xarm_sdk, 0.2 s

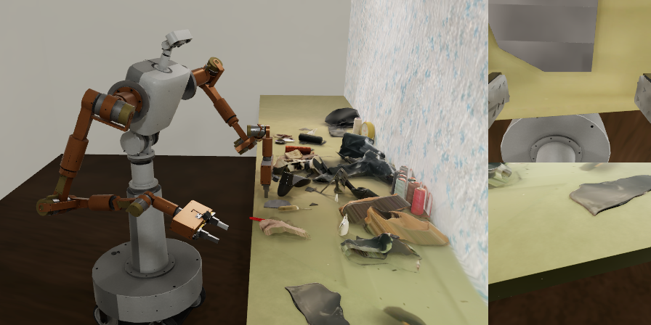R 433 -447 131, 95 3 -33, 3 -100 0, 84. L 439 69 69, 1 -1 -100, 22 -98 2, 62. Camera 967 -1676 873, -32 88 -34, 94 34 0
right.set_servo_cartesian([433.3, -446.9, 130.5, -180.0, -71.0, 1.6])
right.set_gripper_position(849)
left.set_servo_cartesian([439.1, 68.6, 69.1, 179.1, -0.4, 12.5])
left.set_gripper_position(625)

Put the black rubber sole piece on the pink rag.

right.set_servo_cartesian([433.2, -446.9, 130.5, -180.1, -70.9, 1.6])
left.set_servo_cartesian([436.8, 72.3, 61.7, 179.2, -0.3, 12.5])
left.set_gripper_position(816)
